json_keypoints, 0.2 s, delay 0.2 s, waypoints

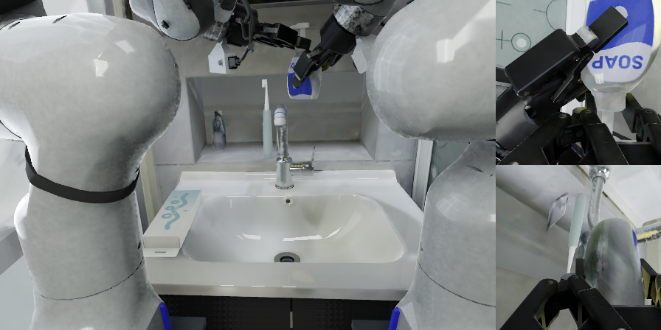R 498 -64 288, 57 46 -68, -72 68 -14, 55. L 485 -52 361, 36 -88 -31, 92 39 -4, 34. Camera -305 -6 375, 94 9 -34, 8 -100 -5
{"right": {"points": [429.8, -119.2, 369.2, 525.2, -89.0, 293.0, 471.1, -38.2, 282.4]}, "left": {"points": [441.0, 53.2, 397.9, 509.4, -41.5, 359.5, 460.2, -62.7, 361.6]}}

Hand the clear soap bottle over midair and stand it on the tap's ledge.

{"right": {"points": [430.6, -120.0, 369.2, 511.6, -76.0, 290.5, 486.6, -52.4, 285.6]}, "left": {"points": [440.6, 52.9, 397.5, 520.7, -36.5, 358.3, 449.1, -67.8, 361.7]}}
